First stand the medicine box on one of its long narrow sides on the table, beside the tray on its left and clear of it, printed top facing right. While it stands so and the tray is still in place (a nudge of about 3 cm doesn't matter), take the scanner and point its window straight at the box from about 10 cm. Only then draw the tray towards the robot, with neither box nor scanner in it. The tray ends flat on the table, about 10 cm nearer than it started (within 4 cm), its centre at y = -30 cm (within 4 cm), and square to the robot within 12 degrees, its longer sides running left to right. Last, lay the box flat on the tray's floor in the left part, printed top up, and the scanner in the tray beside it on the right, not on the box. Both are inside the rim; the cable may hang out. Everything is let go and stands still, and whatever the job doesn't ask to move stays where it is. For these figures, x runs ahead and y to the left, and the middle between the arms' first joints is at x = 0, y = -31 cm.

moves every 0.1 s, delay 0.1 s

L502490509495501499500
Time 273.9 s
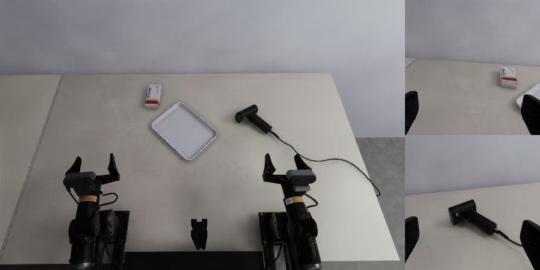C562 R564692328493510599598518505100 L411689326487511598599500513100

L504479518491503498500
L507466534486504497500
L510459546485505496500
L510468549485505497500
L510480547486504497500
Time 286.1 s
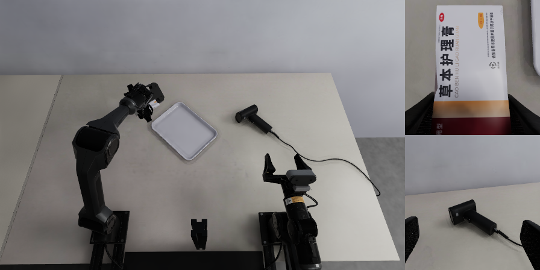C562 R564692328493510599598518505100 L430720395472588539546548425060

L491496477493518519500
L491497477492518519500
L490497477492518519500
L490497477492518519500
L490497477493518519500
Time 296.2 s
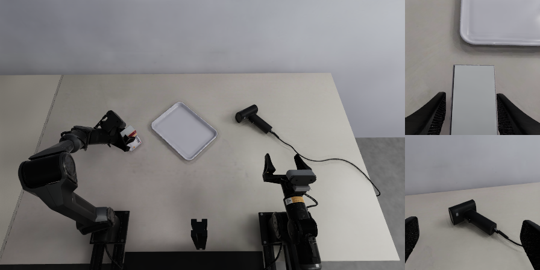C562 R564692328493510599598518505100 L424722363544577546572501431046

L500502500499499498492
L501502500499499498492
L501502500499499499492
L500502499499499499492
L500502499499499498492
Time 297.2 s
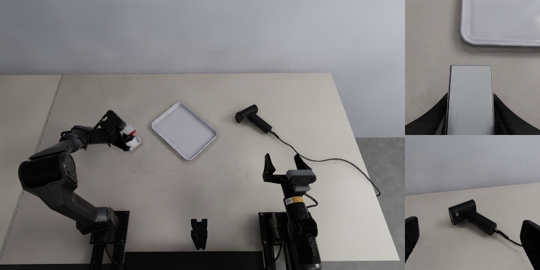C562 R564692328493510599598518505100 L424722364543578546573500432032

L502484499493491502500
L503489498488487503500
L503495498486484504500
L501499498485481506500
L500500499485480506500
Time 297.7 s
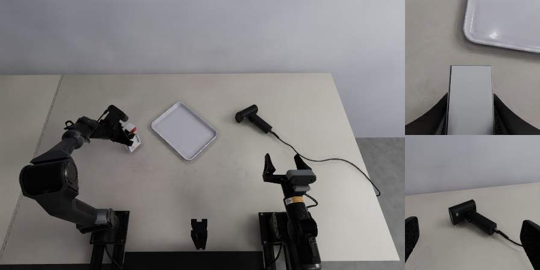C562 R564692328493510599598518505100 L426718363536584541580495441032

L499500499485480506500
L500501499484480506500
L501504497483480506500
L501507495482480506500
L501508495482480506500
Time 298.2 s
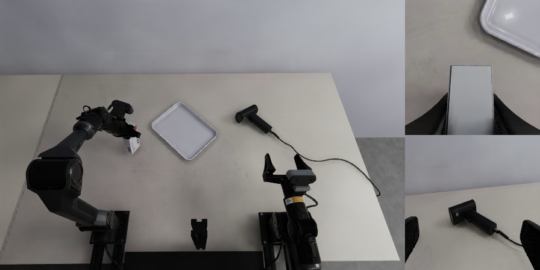C562 R564692328493510599598518505100 L427717363516595528594494467032

L501508496482480506500
L501508495483481506500
L501509495483481506500
L500512497485484506500
L500514499487487505500
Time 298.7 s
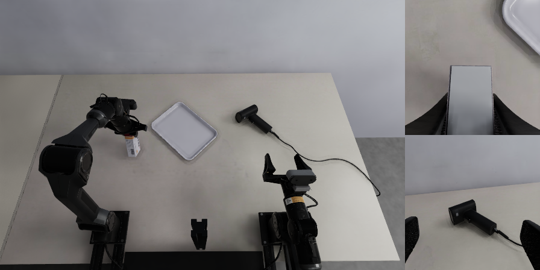C562 R564692328493510599598518505100 L428720363503600508600498493032

L500517505492492503500
L500519511495495502500
L499519517497498501500
L498522521
R501498503496500497500 L497526522
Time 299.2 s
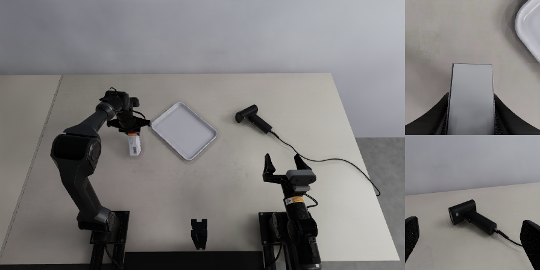C562 R564692328493510599598518505100 L429724368499600501600501502032

R501496506493499493500 L497529521
R502493510488498489500 L498530518
R503491514485498485500 L498530515
R503493519482496483495 L497526511
R502495522481494482495 L497523508
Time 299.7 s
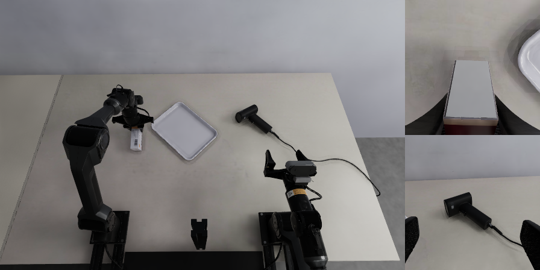C562 R564689331494524597600509504099 L429733376498600499600502502032

R502498526480492483495 L497518505
R502500528480490484500 L497514504
R501503532480488486500 L497511502
R499505535481486488500 L497509501
R499510538481486489500 L497508501500499499531
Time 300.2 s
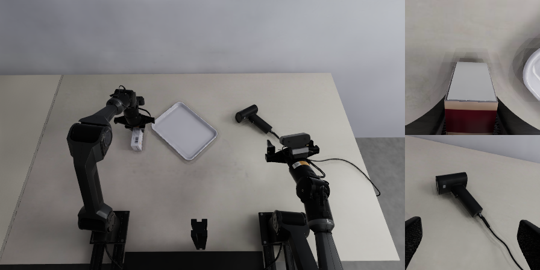C562 R565688342492551586598489516094 L429737377498600499600502502032

R500514540481485490500 L497507500500499499531
R500512527487490494500 L496506500499499500519
R501515526489489495495 L497497499
R501519529488488496495 L497489498
R501516528489488496495 L497486498
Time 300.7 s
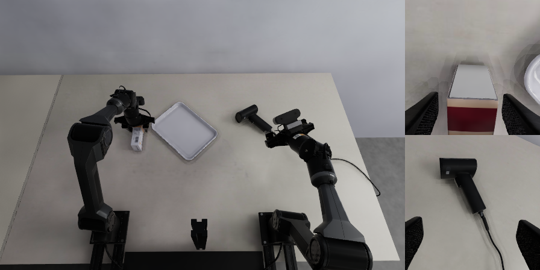C562 R566692354486568572593484533092 L429738378498600499600502502061

R501520528489488498495 L496478496500500500500
R502524529489487499500 L495471494502500500500
R502525529490487499500 L495469494
R501528528491486500500 L493468490504499500500
R501531527491485501500 L490468485505499500500
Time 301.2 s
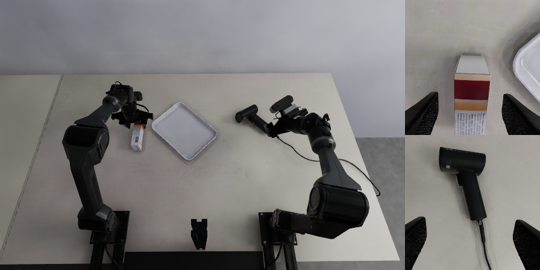C562 R567701368476579556584488553085 L429728378498600502600501502061

R502532527492485502500 L489469483506499500500
R501523518494490502500 L491479487504500500500
R501520514495491503500 L491484488503500500500
R500519512496492503500 L492487488503500500500
R500519512496492503500 L492487487503500500500
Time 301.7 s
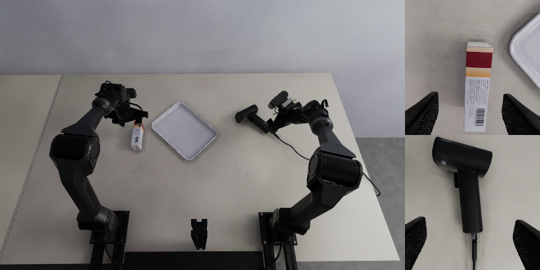C562 R569712378467583545575494566085 L427717373499600509600501503061

R500518510496493503500 L492488490504500500500
R500514508497494502500 L493491493504500500500
R500511505497495502500 L494493494
R500509504498496502495 L495495495
R500508504498496502495 L495495495502500501500
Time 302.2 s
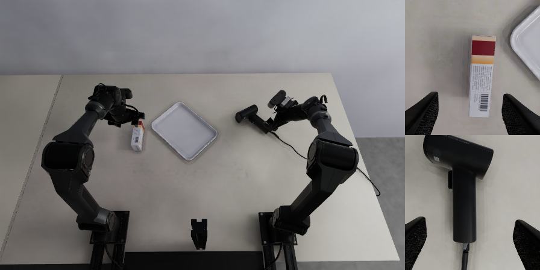C562 R569718382463584539570497572084 L425712370499599513600500503061

R500508503498497502500 L494496495
R499508503498497503500 L494496495502500501500
R499508502498497503500 L495496496
R499505501498498502500 L496498497
R499503500 L496499498
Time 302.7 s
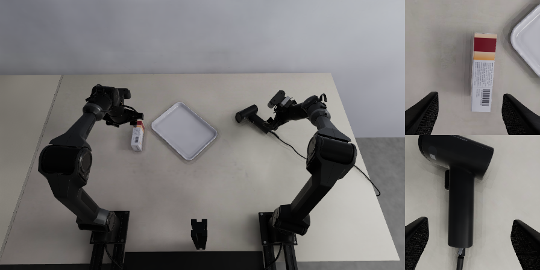C562 R570721384460584537567499574081 L425710369498599515600501502061

L496501498
R499501498 L496501498
R499501498 L496501498
R499501498 L496501498
R499501498 L496501498
R499502498 L497501499
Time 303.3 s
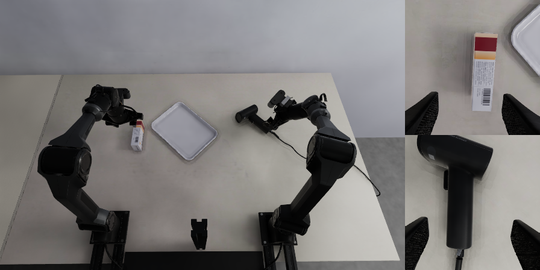C562 R570721384460584537567499574081 L424710368498599515600501502061

R500502498
R500501498
hold
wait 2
R495508500499500501494
R490515502499501501494
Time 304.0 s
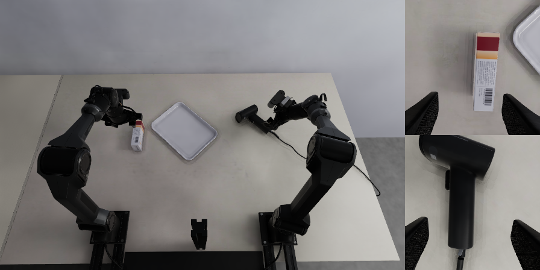C562 R570721384459584536567500575081 L424710368498599515600501503061

R484524504500502500488
R479529505500502500491
R478532507501502500490
R479531508501502500494
R484526508501502499495
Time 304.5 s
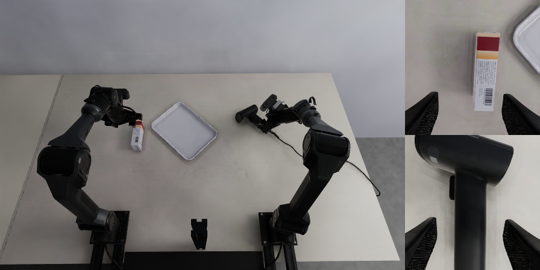C562 R563731385459584535568502573064 L424710368498599515600501503061

R488521507
R492515505
R495510503
R497506502
R498503501
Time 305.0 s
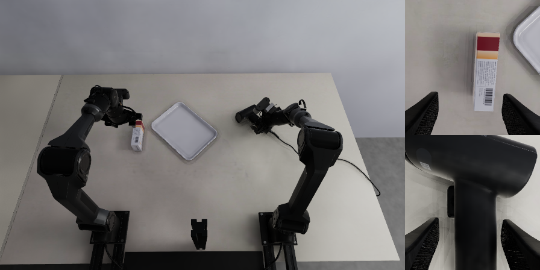C562 R559737387460584536569502572061 L424710368498599515600501503061

R499502500501500500491
R499502500501500500491
R499502500501500499482
R500503500500500499482
R500503499500500499482
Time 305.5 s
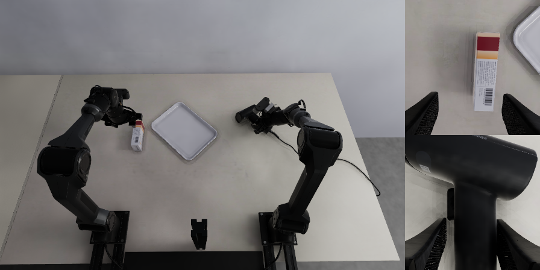C562 R559737388459584537569502572046 L424710368498599515600501503061

R499503499500500499482
R499503499500500499482
R499503499500500499491
R499502499500500499491
R499490499500500500491
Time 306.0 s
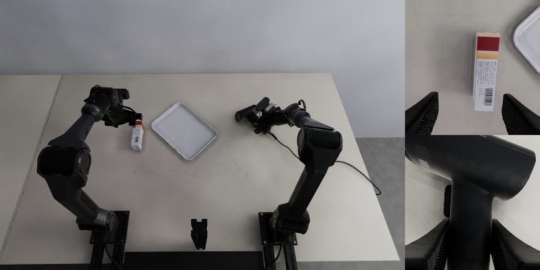C562 R559737388460584537569501572036 L424710368498599515600501503061

R499478499
R499465499
R499453501
R499454503
R499461503
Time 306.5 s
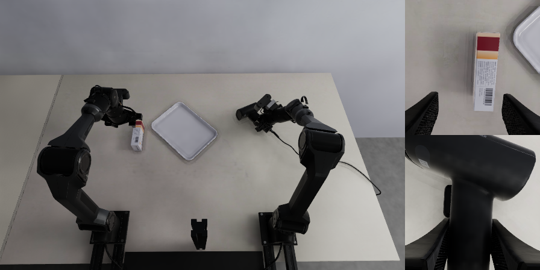C562 R559732387460585535569503572036 L424710368498599515600501503061

R499475502
R498484501
R498488502
R498488502
R498488503
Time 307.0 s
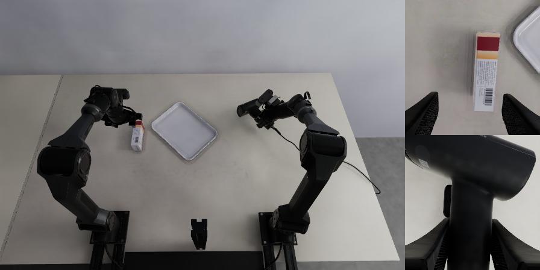C562 R559725387460585535569503572036 L424710368498599515600501503061

R499488503
R499488503
R499488503
R499488503
R499488503
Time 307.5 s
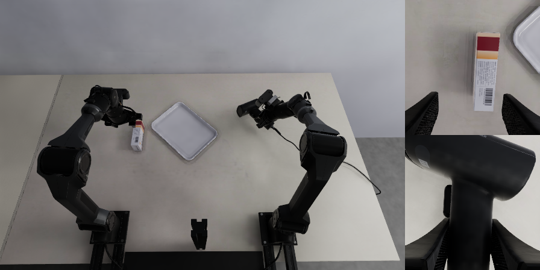C562 R559725387460585535569503572036 L424710368498599515600501503061

R499490503
R499493502
R499497501
hold
hold
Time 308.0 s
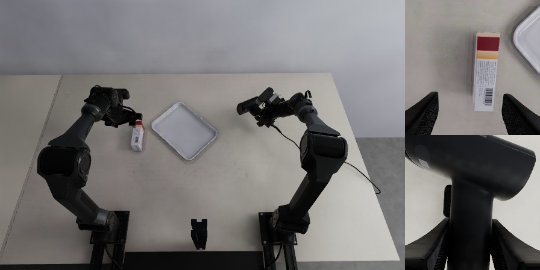C562 R559722388460584537569501572036 L424710368498599515600501503061

hold
hold
hold
hold
hold
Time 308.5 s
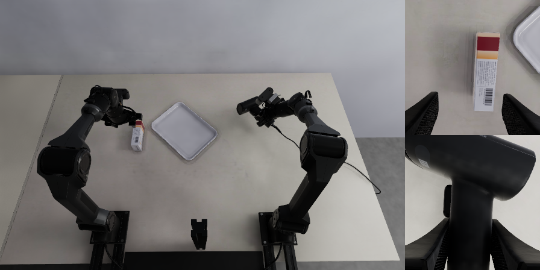C562 R559722388460584537569501572036 L424710368498599515600501503061

hold
hold
hold
hold
hold
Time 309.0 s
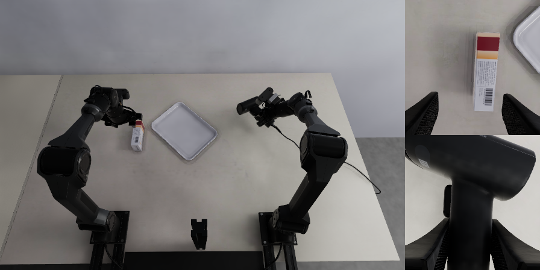C562 R559722388460584537569501572036 L424710368498599515600501503061

R488498494500502498490
R475497488501504497490
R464497483502506497490
R461498483503508496490
R463498484503509496490
R477498491503507497490
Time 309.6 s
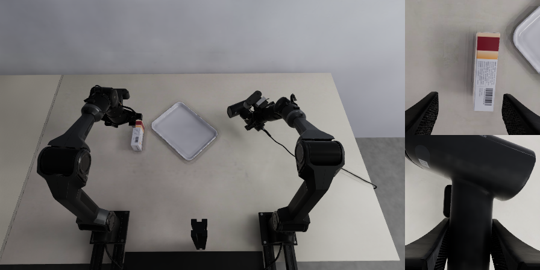C562 R546721382465585539572498569036 L424710368498599515600501503061

R477498491503507497490
R474499490504508496490
R467498487504509496490
R474498491504507497490
R473498491504507498490
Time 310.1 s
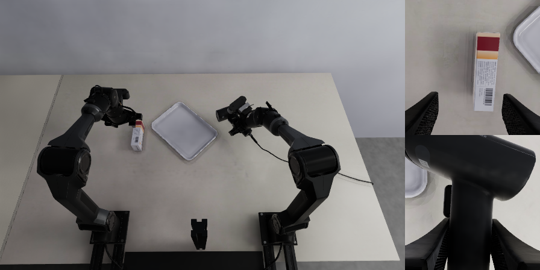C562 R534720376474587542577492564036 L424710368498599515600501503061

R469497491505509499490
R460495489506510499490
R470496493506507499490
R470498492505507499490
R468500490505506498490
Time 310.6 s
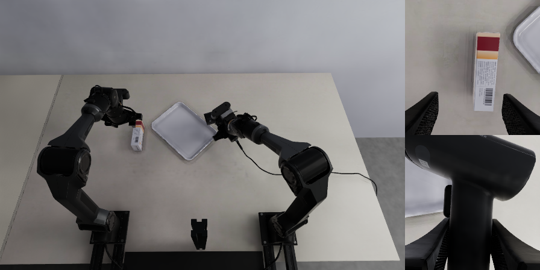C562 R521719370482586547582486556036 L424710368498599515600501503061

R463501487504507498490
R470503490503505498490
R471505490502506497490
R468506488502506496490
R464507486502508495490
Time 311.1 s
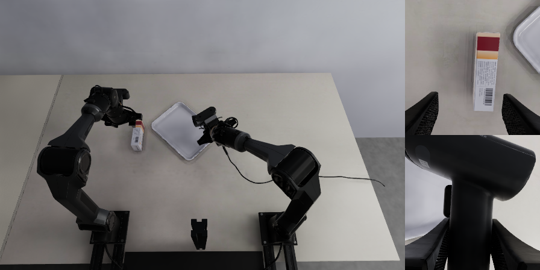C562 R507718365489584554586481547036 L424710368498599515600501503061

R471506489502505496490
R472507489502506496490
R470508488502506496490
R466509486503508495490
R474508488502505495490
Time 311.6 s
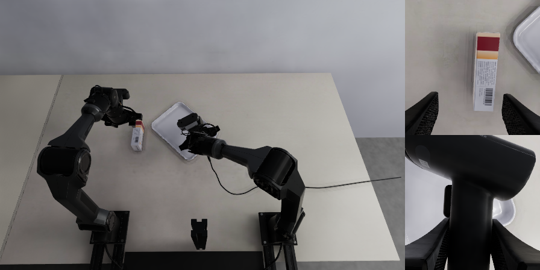C562 R492719360496582556589477539036 L424710368498599515600501503061

R476509490502504495490
R478509492502504496490
R479509494502505496490
R481509494502504496490
R489507497502502496490
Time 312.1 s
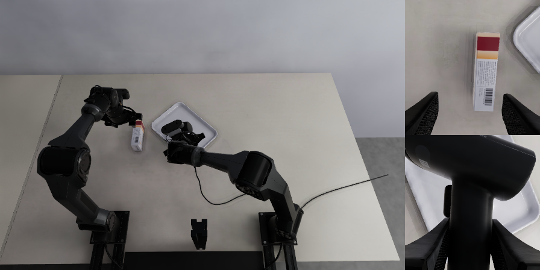C562 R480721355503581558590473533036 L424710368498599515600501503062

R493507499501501497490
R494507501501501497490
R493507501501501497490
R493508500501501497490
R493508499500501497490
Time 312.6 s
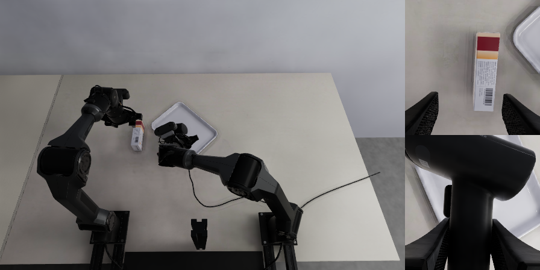C562 R475722354505580559591472532036 L424710368498599515600501503062

R496507500
R496507501
R496508501
R498508501
R500507500
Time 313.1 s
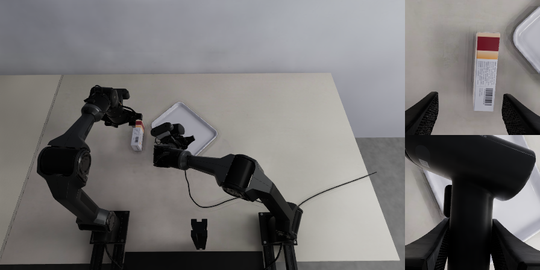C562 R472723354505580559591471530036 L424710368498599515600501503062

R502506500
R502506501
R502506501
R502506501
R503506501
R503506501
R502506501
R503506501
R503506501
R503506501
R503506501
R503506501
R502506501
R502504501
R502502501
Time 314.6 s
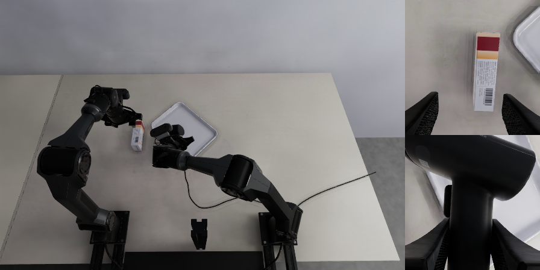C562 R472724353506581559591471530036 L424710368498599515600501503062

hold
hold
R501501501501500497490
R501502502501500495490
R501503502501499494490
R500502502501499493490
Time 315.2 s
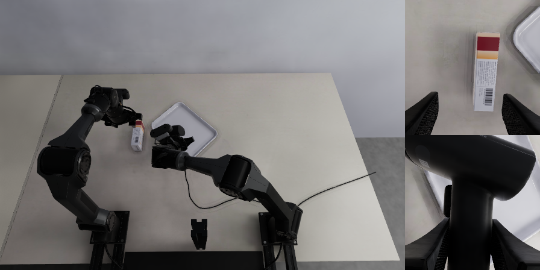C562 R472725353509581559590468530036 L424710368498599515600501503062

R500501502501499495490
R500500502501499495490
R500499502
R499499502
R499498502
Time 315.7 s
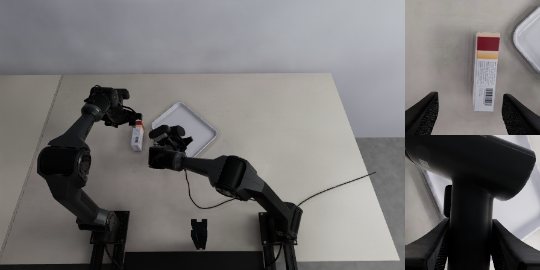C562 R472726354514580558587462531036 L424710368498599515600501503062

R499498502
R499498501
R499498501
R500499501
R499498502
R500498502
R500499502
R500499501
R500499502
R500499502
R512496503500499502490
R525493505500498504490
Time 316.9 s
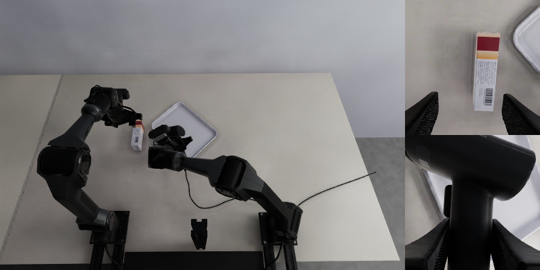C562 R472726354514580558587462531036 L424710368498599515600501503062

R535490507499497506490
R539486512499497508490
R537485513500497509490
R537487511500497508490
R537489510499496508490
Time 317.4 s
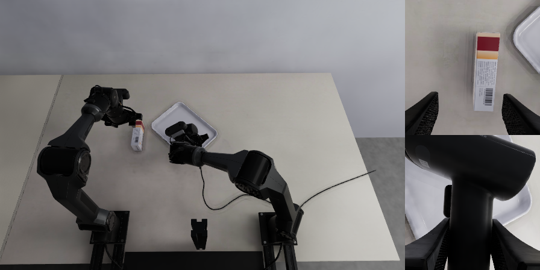C562 R488724355508582556588468534036 L424710368498599515600501503062

R538489510499495508490
R539490510499495509490 L505502505501503499500
R539492509499495509490 L510504510501506499500
R539493508498495509490 L514506514502508499500
R539495507498495509490 L519508520502511499496
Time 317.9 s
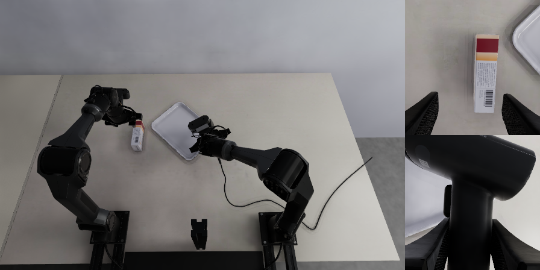C562 R506720358499584554589476539036 L424710369498599516600502500062

R538495507498495509490 L524510523503514498500
R538496507499496510490 L528511526503516498500
R537496508499496510490 L529512527503516497500
R537497508499496510490 L530512527503516497500
R537497509500495510490 L531512527503516497500
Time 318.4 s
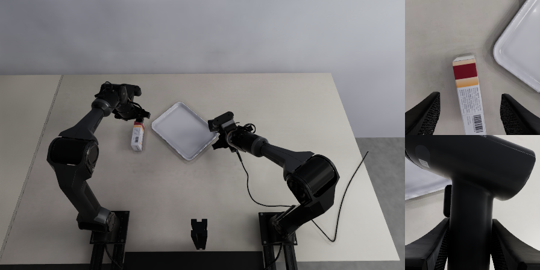C562 R525720360489587549589487543036 L431714378503598519598501481058

R536497510501495510490 L533512529503518498495
R535497511502496509490 L535513532503520498495
R527496510503497508490 L530511527502517498495
R520495510503498506490 L531512526502517497494
R514495509504499504490 L530512524502516497500
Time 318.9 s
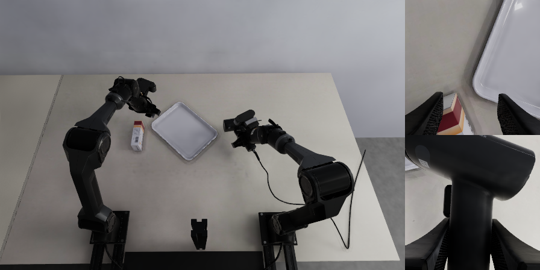C562 R539721361478587544588498548036 L441719388509597522592501460052

R512495508503500503490 L529512522502516497500
R507496505503501502490 L522509513500511498500
R504496504502501502490 L519508510500509498500
R502496503 L518507509499508498500
R502496503 L518507509500508498500
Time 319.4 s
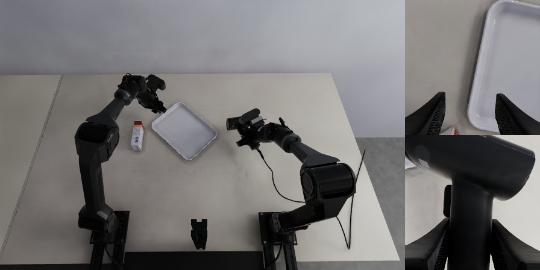C562 R543721363474586544586500550036 L449723397515596523583501444048

R501496503502502501490 L517506508499508499500
R501496504502502501490 L516506506499507499500
R501496504502502501490 L514505504499506498500
R502496504502502501490 L513505503499505498500
R501496504502502501490 L513505503499505498500
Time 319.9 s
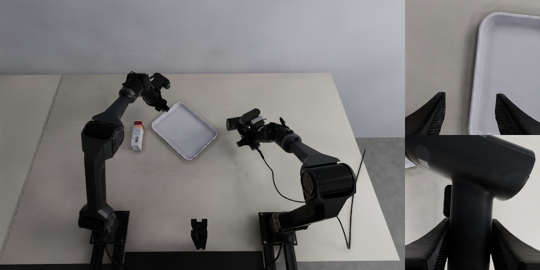C562 R543721363474586544586500551036 L452724401517596523578501437048

R501496504502502501490 L513505504499505499500
R501496504502502501490 L512505502499504499500
R501496504502502501490 L510504500498503498500
R501496504502502501490 L508503499
R501496504502502501490 L507502498
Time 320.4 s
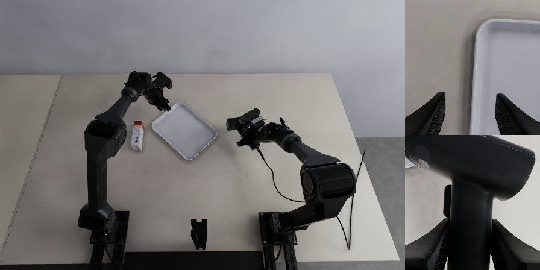C562 R543721363474586544586500551036 L454725402519596523575501434048

R501496504502502501490 L507502498
R501496504502502501490 L506502498
R501497503 L506502498
R501497503 L506502498
R501497503 L506502498
R501497503 L506503498
R501498503 L506503498
R501497503 L505502498
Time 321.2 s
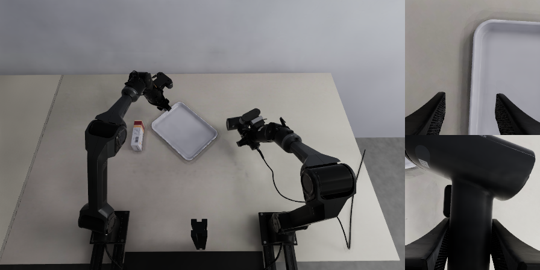C562 R543721363474586544586501550036 L455725402519596522574501433048

R501498503 L505502499
R501499502 L505502499
R501499502 L505501499
R501499502 L505501498
R501499502 L505501498
R501499502 L504502498
R501499501 L504502498
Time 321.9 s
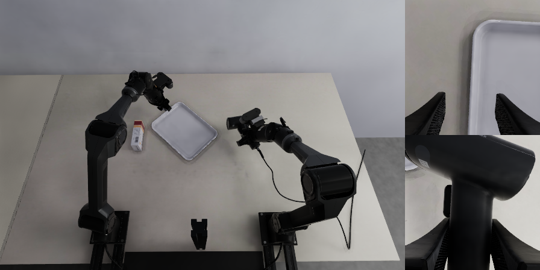C562 R543720363474585545587500550036 L455725402519596522574500433048

L504502498
L504501498
L504502498
L504502498
L505512499
L505522499499501500500
L505535499499502500500
L506544499499503499500
L506541498
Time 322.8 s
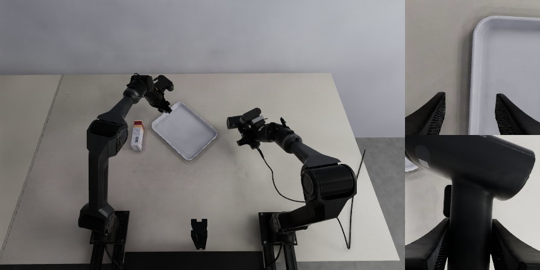C562 R543720364474585546587500549036 L455731402519596521574500432048

L505535499
L505523500
L504515500
L504509499
L504506499
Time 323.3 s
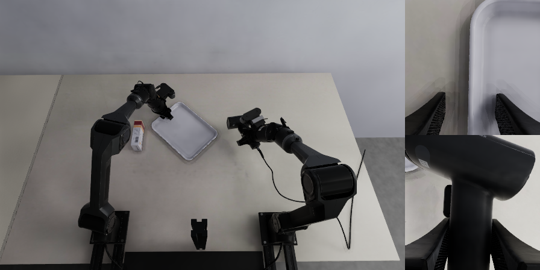C562 R543720364474585546587500549036 L455742402520596521573500431048

L504505499500500500495
L504505499500500500495
L504504499500500499490
L504505498500500500490
L503505498499500500490
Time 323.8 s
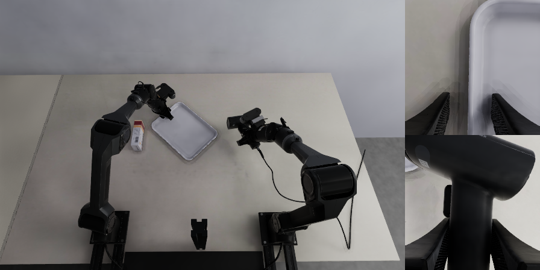C562 R543720364474585546587500549036 L456742402520596521572500431038

L502505498499500500490
L501505498499500500490
L501505498499500500490
L500505498499500500490
L500505498499500500490
